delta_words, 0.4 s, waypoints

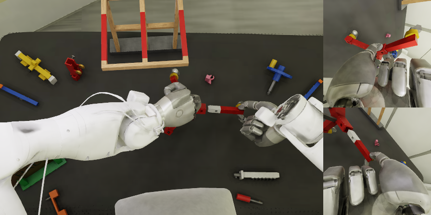R 227 896 295, -69 43 58, 3 -79 62, 11, tips -44 -82 193, -43 -99 194, -28 -73 100, -8 -77 94, 10 -85 84. L 62 860 317, 15 72 67, 89 -40 23, 19, tips -47 79 192, -46 107 191, -28 77 99, -7 79 94, 11 85 83. Camera 1015, 0 95 32, 100 0 0

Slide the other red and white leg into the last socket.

R left 7 near 2 tipnear 1 tipright 1 close 11i500500500m500500500 L right 0 tipaway 0 close 19t500500500
